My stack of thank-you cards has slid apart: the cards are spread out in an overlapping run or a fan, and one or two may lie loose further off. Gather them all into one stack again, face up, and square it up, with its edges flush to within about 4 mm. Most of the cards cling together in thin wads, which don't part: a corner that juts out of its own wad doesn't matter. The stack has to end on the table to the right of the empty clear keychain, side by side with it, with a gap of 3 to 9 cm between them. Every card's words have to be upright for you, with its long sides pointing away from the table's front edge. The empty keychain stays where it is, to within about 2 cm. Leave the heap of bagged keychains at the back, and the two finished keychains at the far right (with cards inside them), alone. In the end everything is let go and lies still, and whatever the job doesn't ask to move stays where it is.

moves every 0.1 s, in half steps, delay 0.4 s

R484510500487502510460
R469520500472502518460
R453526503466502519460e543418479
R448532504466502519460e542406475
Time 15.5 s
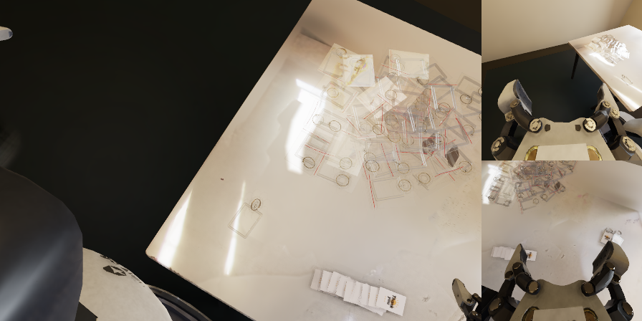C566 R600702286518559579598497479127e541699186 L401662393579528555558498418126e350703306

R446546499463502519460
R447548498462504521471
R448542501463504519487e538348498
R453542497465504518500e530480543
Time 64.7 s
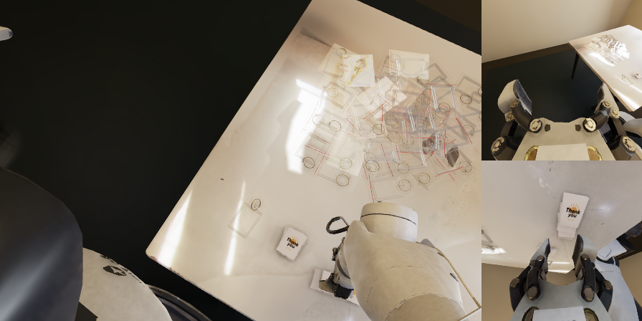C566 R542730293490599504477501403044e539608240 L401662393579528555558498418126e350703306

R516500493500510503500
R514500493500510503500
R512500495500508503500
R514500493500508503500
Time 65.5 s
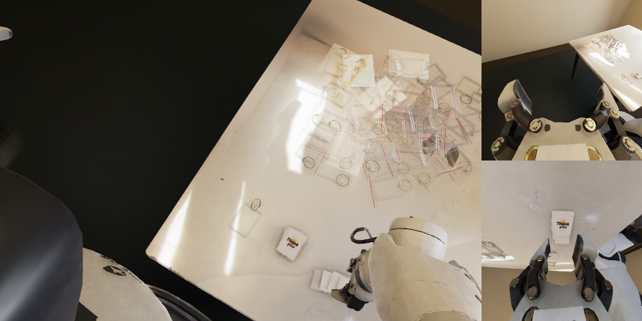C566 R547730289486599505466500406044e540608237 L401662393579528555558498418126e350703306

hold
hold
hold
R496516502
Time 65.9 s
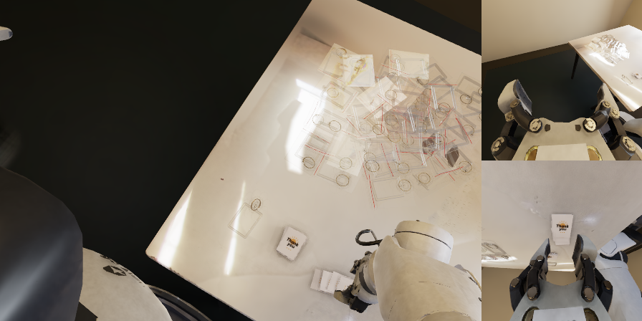C566 R548730289486599505464500407044e540608238 L401662393579528555558498418126e350703306

R493534502
R494536498496498502500
R497526497495498503500
R504514501
R503510500
R503506500500500500494
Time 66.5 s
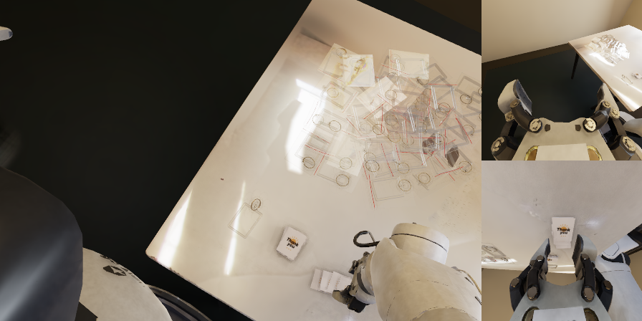C566 R547735289486599505464500407044e540609239 L401662393579528555558498418126e350703306

R503504500500500500494
R503502500500500500477
R501502498500500500481
R471470513499492502488
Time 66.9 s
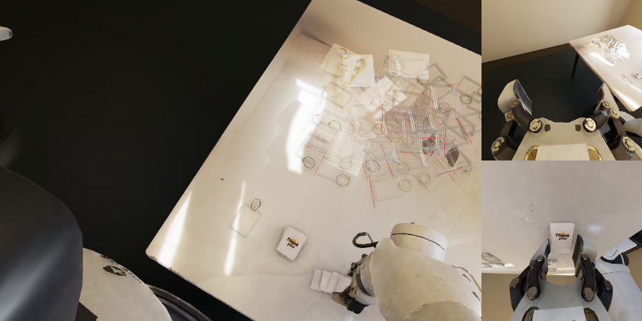C566 R547737289485599504465498407042e542611241 L401662393579528555558498418126e350703306

R440436528499484502488
R453450529503486500488
R484482513501494498490
hold
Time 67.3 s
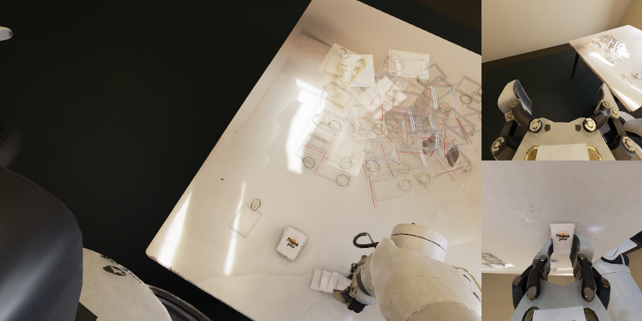C566 R546735289485599502466497406032e541610241 L401662393579528555558498418126e350703306

hold
hold
hold
R500500500507454498490
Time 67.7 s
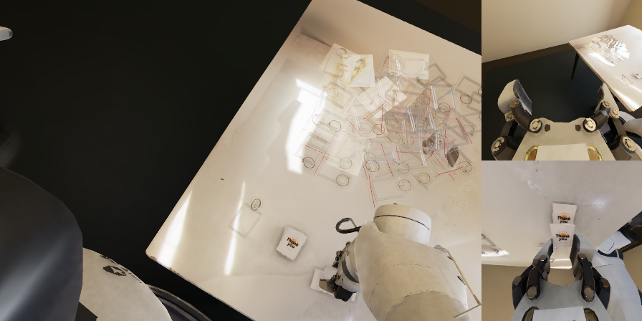C566 R540729293485599502471498404032e538607241 L401662393579528555558498418126e350703306

R500500500515406497490
R495498503517388501490
R495498503518382500490
R480500515513408497490
R464502525506438492490
R448502540503462490490
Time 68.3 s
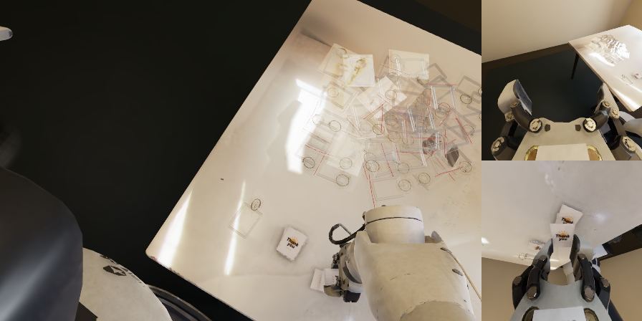C566 R541729293486599502518505402032e540609239 L401662393579528555558498418126e350703306

R443502544500468490490
R461502528499478494490e491506529
R463504529501478493490e491510529
R455508538501474493490
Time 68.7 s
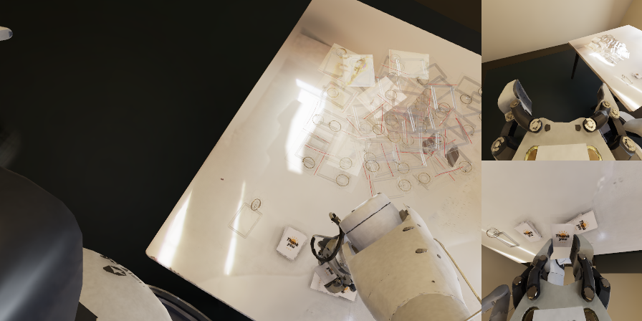C566 R536729298490599502562508422032e540610241 L401662393579528555558498418126e350703306

R460506532499478494490
R474510522499478494490
R474516522499472492490
R479512513499480494490
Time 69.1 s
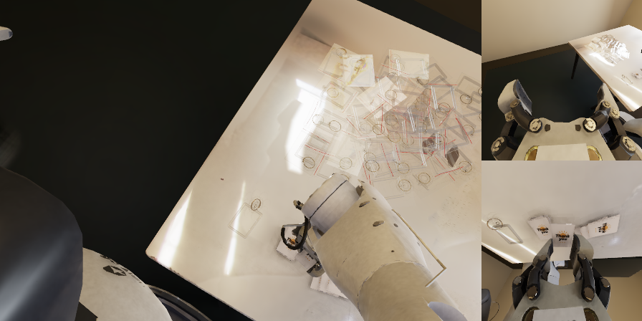C566 R527730305495600501575504434032e536610249 L401662393579528555558498418126e350703306

R491512505498494499490
R500516500
R500516500
R501510498
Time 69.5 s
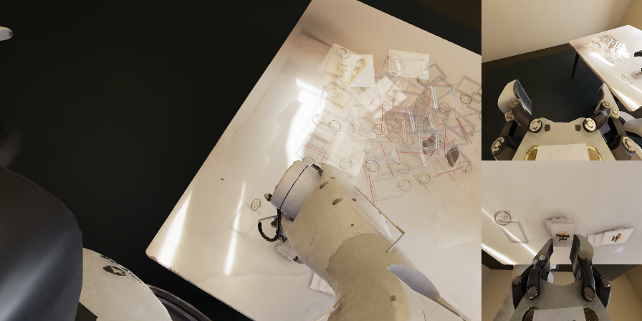C566 R522732309500600500585500447032e532611256 L401662393579528555558498418126e350703306

R501504498500500500514
R501502498500500500513
R508478494500508500510
R515456489500516500500
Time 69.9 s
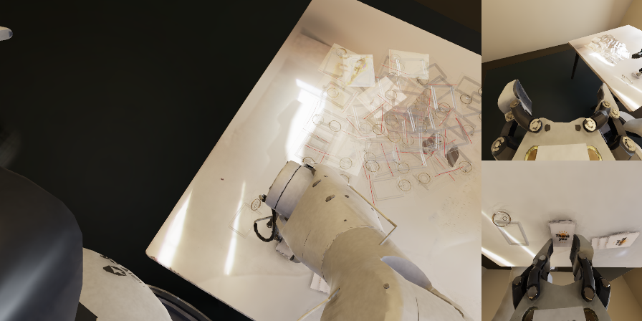C566 R522734309500600500585500447032e532612257 L401662393579528555558498418126e350703306

R514466493501510498500
R505488497
R501500496
hold
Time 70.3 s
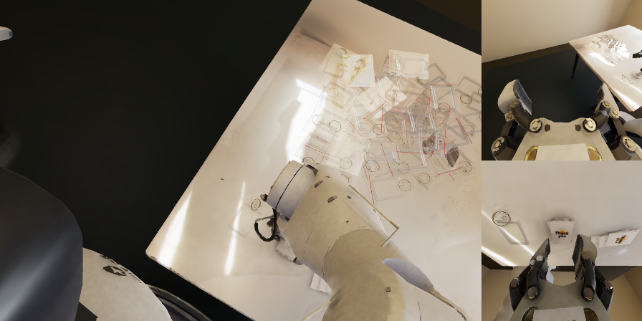C566 R523731309499600500582500442044e532611256 L401662393579528555558498418126e350703306

hold
hold
hold
hold
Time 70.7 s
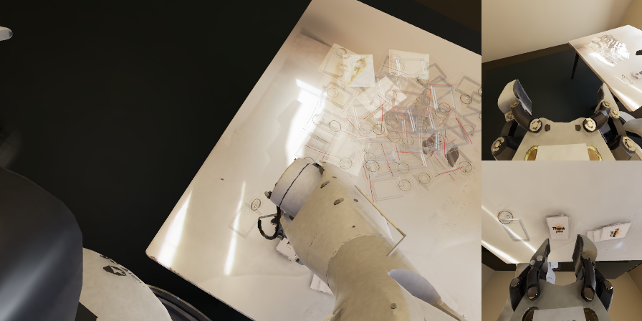C566 R523729308500600500581500442044e533610253 L401662393579528555558498418126e350703306

R498500499500548500500
R498500499500594500500
R498500499499606502500
R497500497499608502500
R518502484498584499500e464474506
R541502469498560496500e472474493
R561500457498540496500
R557500456500532500500
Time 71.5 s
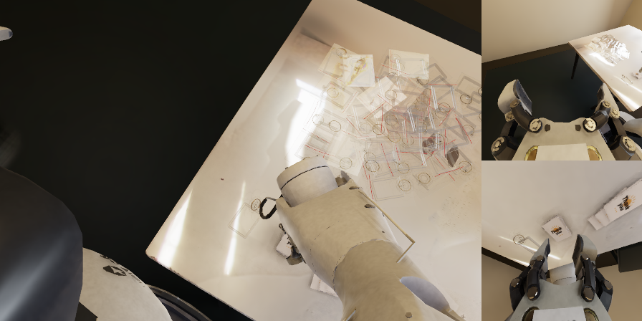C566 R523729308498600500525501403044e533609252 L401662393579528555558498418126e350703306

R541500469500522500500
R533502473500518500500
R532502474501520498500
R532502474500520500500
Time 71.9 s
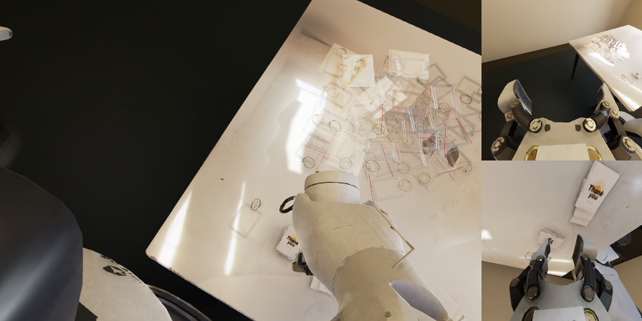C566 R532729301500600500490500400044e531606250 L401662393579528555558498418126e350703306

R525500479500514500500
R516500487500508500500
R513500490500510500500
R512502492500512500500
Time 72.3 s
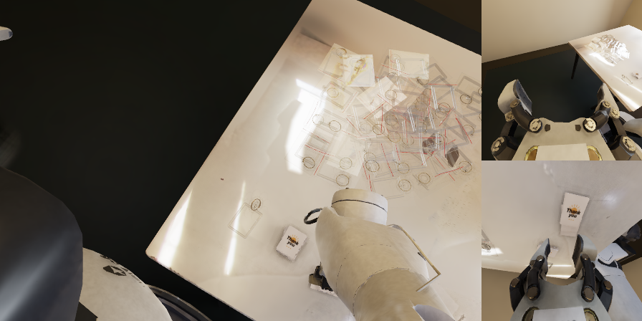C566 R538730296500600500477500403044e533605245 L401662393579528555558498418126e350703306

R513502490500512500500
R510502490500512500500
R512500492501512498500
R512500492500510500500
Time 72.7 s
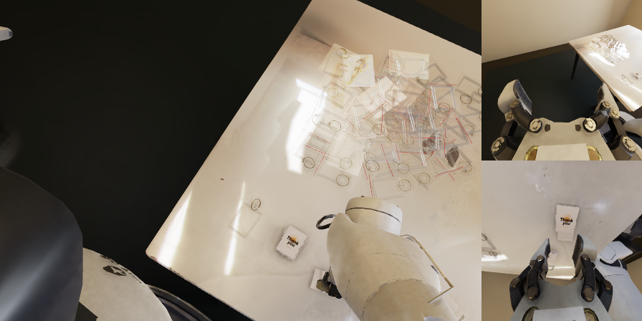C566 R541730293500600500470500405044e534605243 L401662393579528555558498418126e350703306

R509500492500508500500
R505500497
hold
hold
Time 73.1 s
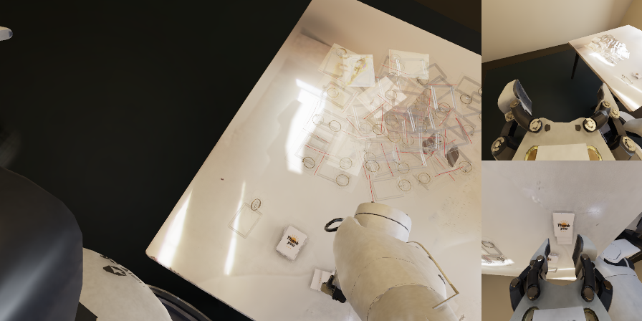C566 R544730292500600500463500407044e534605243 L401662393579528555558498418126e350703306

hold
R503520500
R507540498
R505538494
R504526495496500502500
R506516499
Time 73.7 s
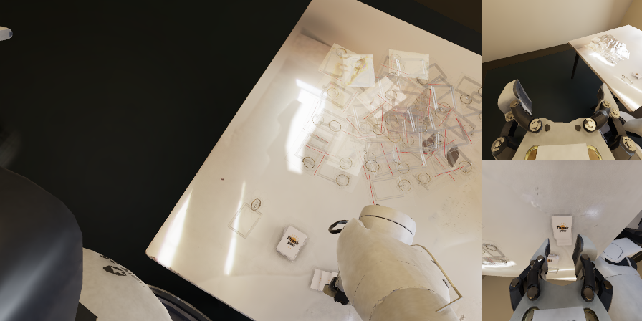C566 R544731292500600501461501408044e535606243 L401662393579528555558498418126e350703306

R506510499e517514496
R504506498500500500493e516510490
R502502501502498501493
R500500503502498501478
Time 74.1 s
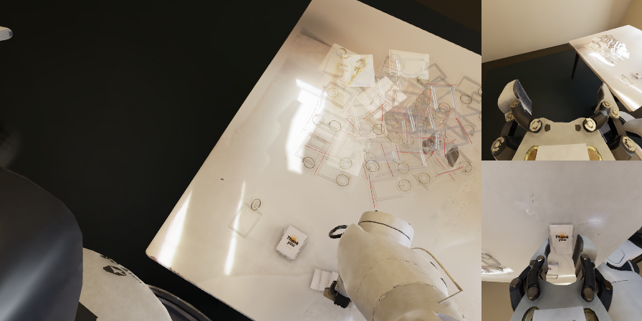C566 R545737291500600499461499408044e537609245 L401662393579528555558498418126e350703306

R499500502500500500481
R465472518500492500487
R431446536500484500488
R449458530503486500488
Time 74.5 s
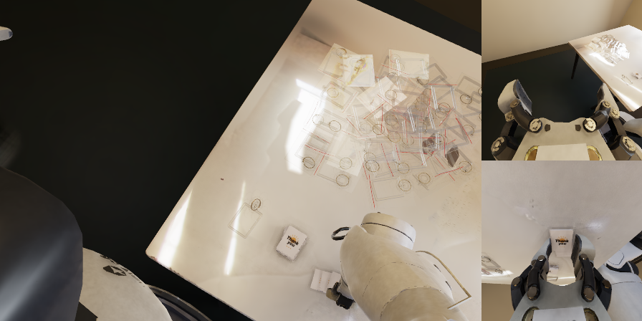C566 R546737290500600500461500408033e538609244 L401662393579528555558498418126e350703306

R485486511e497496495
hold
hold
hold
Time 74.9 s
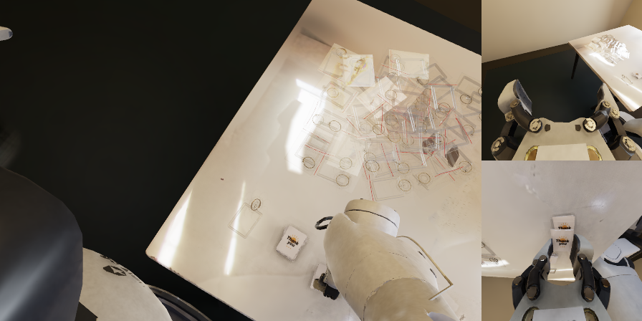C566 R538731295500600500468500405033e535607245 L401662393579528555558498418126e350703306

hold
R497500500499452502490
R498500499499406502490
R495500503500390503490
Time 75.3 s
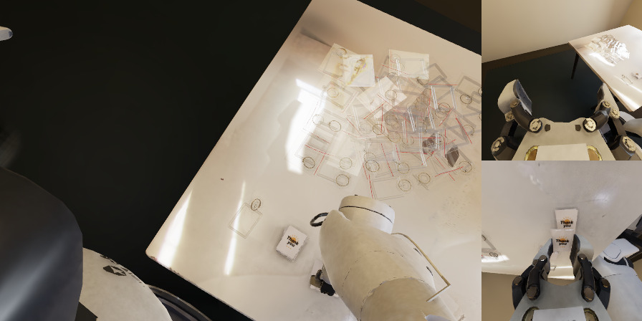C566 R538731295500600500468500405033e536607243 L401662393579528555558498418126e350703306

R496500505502384501490
R484498516502406501490
R473496527499430502490e478494533
R460496542499456502490e466492550
R461498551501464498490
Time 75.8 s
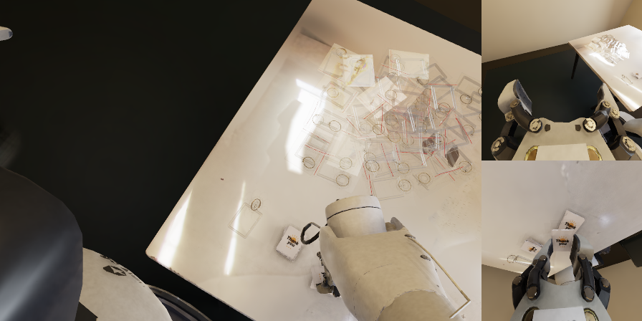C566 R538731295500600500532500405033e540610242 L401662393579528555558498418126e350703306

R457500552501464498490
R455502551500464500490
R472502534502478501490
R482506524502478501490
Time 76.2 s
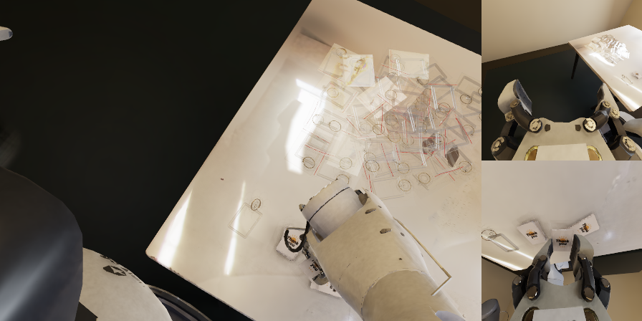C566 R531730302500600500567500426033e538610247 L401662393579528555558498418126e350703306

R482512524500470500490
R485516519500480500490
R494518508
R499514502
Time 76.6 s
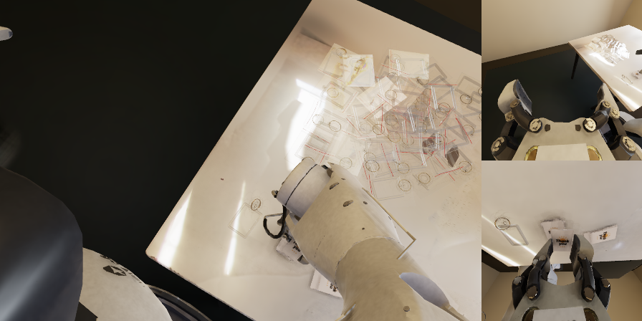C566 R525731309500600500581500441033e534612254 L401662393579528555558498418126e350703306

R502510501
R502504501500500500514
R502500501500500500512
R508476496500508500509
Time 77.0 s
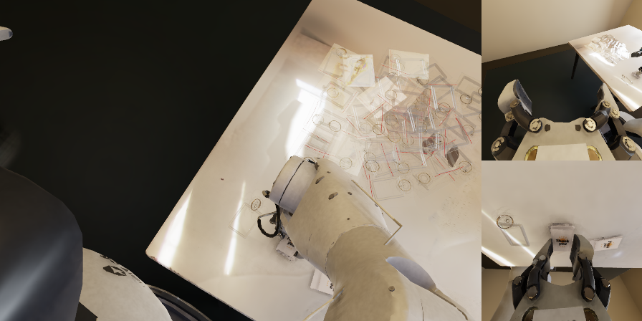C566 R523734311500600500586500449033e533613257 L401662393579528555558498418126e350703306

R513454490500516500500
R512464495501512498500
R507488498e509496486
Re509504495
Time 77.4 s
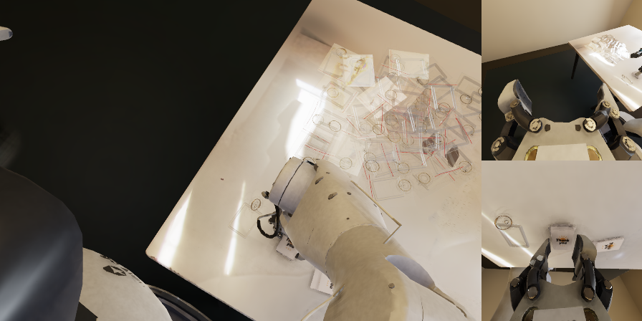C566 R523733311499600499585500447043e533613257 L401662393579528555558498418126e350703306

hold
hold
hold
hold
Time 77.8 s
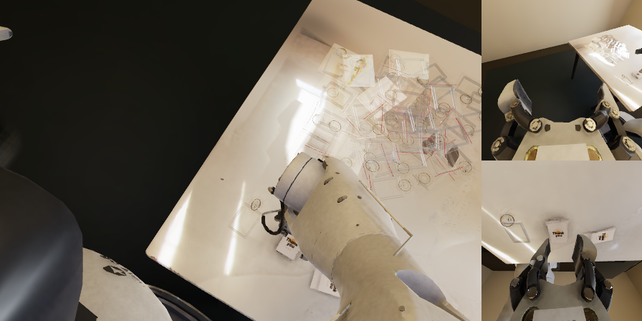C566 R525728310500600500582500443043e534611253 L401662393579528555558498418126e350703306

R500500500500546500500
R500500500500594500500
R506500489500576500500
R514502480500546500500
R524502471500538500500e480474489
R532502467500538500500e472468490
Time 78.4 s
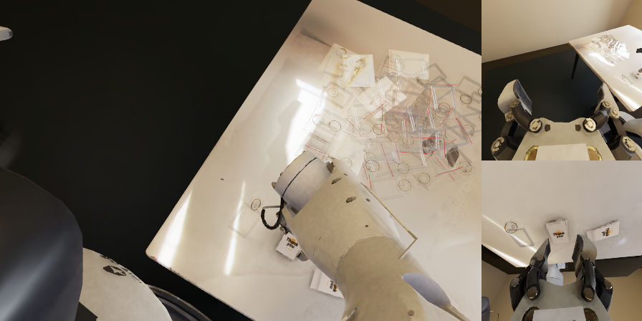C566 R525728310500600500558500419043e535611252 L401662393579528555558498418126e350703306

R539500465500538497500
R536500465500538497500
R534502466500538497500
R532502467501536498500
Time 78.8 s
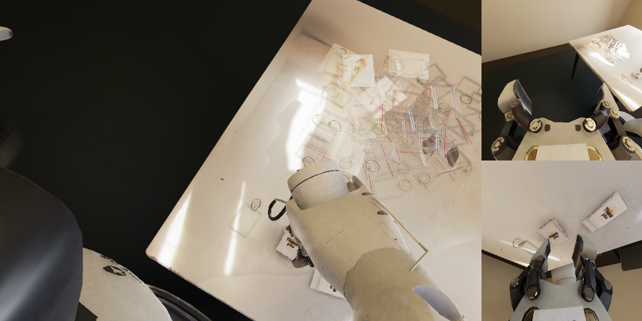C566 R528729305499600500530501405043e536610249 L401662393579528555558498418126e350703306

R521500478500522500500
R517500483500518500500e487488497
R518502484500520500500e486488499
R521502481500520497500
